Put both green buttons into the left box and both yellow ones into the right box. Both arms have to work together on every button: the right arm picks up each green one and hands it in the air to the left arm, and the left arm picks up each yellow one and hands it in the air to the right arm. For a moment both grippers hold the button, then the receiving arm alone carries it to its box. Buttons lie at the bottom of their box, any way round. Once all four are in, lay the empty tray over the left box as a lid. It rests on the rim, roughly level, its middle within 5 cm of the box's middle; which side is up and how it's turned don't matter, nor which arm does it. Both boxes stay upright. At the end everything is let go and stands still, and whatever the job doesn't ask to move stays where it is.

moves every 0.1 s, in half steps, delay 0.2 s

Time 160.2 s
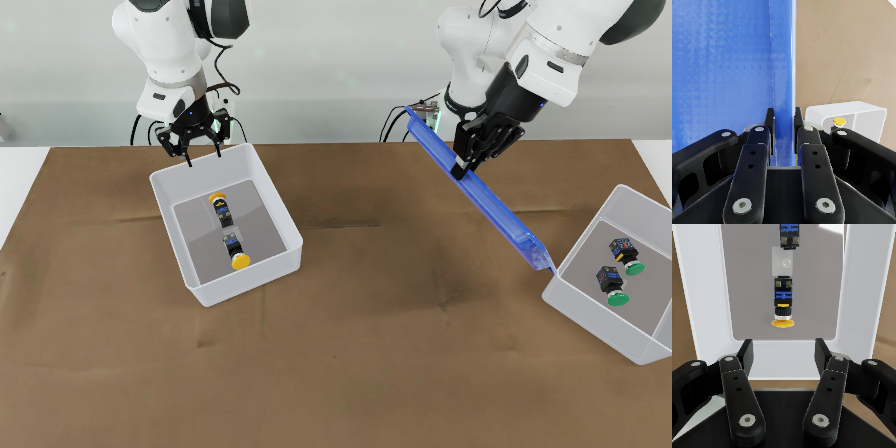C555 R435674409500600499410500456058e419587527 L551631365466592482419462456017e596583494

L500504502
hold
hold
hold
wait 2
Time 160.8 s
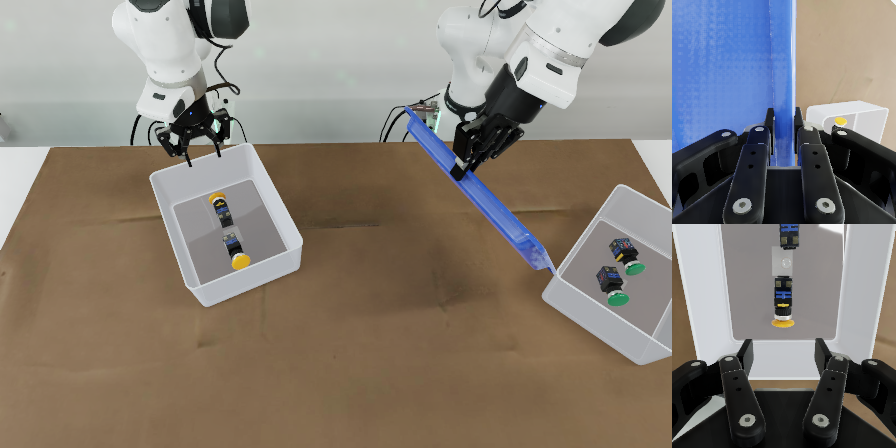C555 R435674409500600499410500456058e419587527 L552631365466592483419462456017e596583494

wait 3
L512500501498504500490
L524500503498510500490
L552500508498522500490
L577500515498530500490
L595500520500538502490
L597496524502540506490
L579494524502536506490
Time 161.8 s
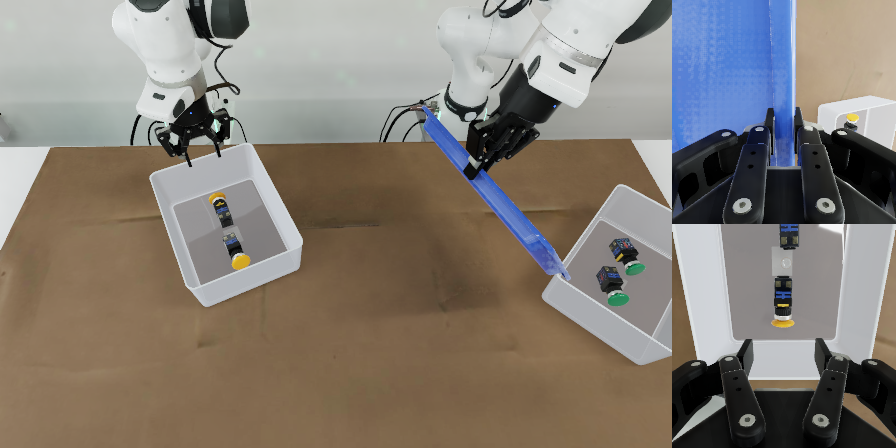C555 R435674409500600499410500456058e419587527 L559632366467593485414463465017e597583495

L575492521502538506490
L571490519502540506490
L563488513502536508490
L570486509502538508490
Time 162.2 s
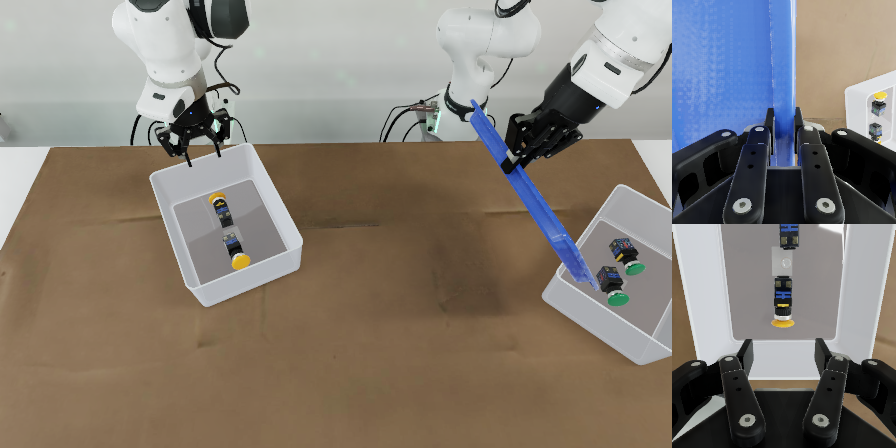C555 R435674409500600499410500456058e419587527 L576633371465593493408464483017e600583495

L574488505500540508490
L568490499500536506490
L570492495502538506490
L574494493502540506490
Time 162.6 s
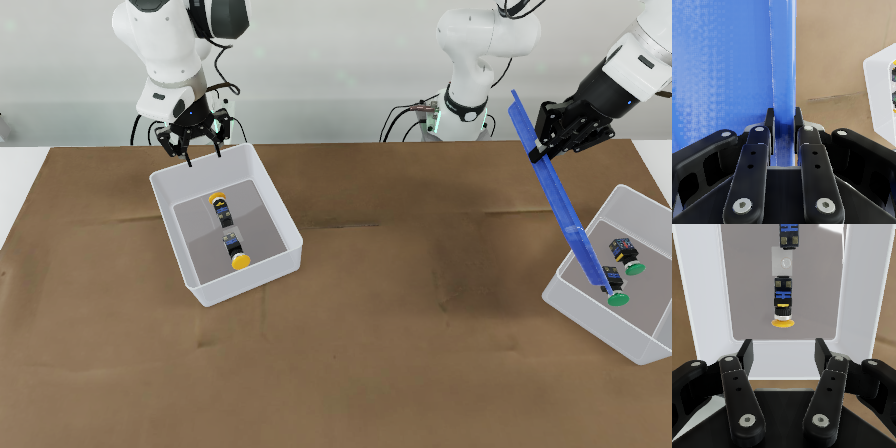C555 R435674409500600499410500456058e419587527 L586632375464593498407464497017e602583495

L569494489502538506490
L575494489502538506490
L579494490502540504490
L572494491502536504490
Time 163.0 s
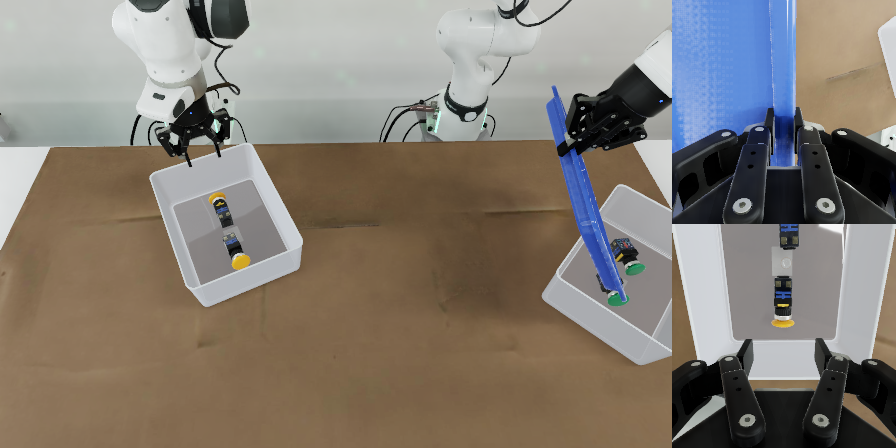C555 R435674409500600499410500456058e419587527 L598632378464593505408463513017e603584491

L578494492500538504490
L584496494500540502490
L578496494500538500490
L586496494502538500490
